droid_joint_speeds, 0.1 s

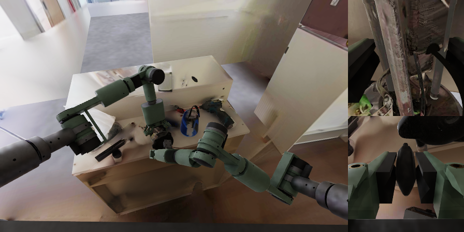R joints 134 -100 -129 -100 14 91 63, 455 73 83, 47 44 -76, 20 -90 -39, 18. L joints 22 102 -50 -37 -56 96 -78, 586 78 22, -25 -12 -96, 48 -88 -2, 58. Torso joints 627. Base. Head 0 48. Camera 105 0 709, 67 1 -74, 1 -100 0

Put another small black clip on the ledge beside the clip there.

[0.07, 0.00, 0.09, -0.13, 0.05, 0.18, 0.00, 1.00, 0.00, 0.00, 0.00, 0.00, 0.00, 0.00, 0.00, 0.78, 0.000, 0.000, 0.000, 0.00, 0.00, 0.00]
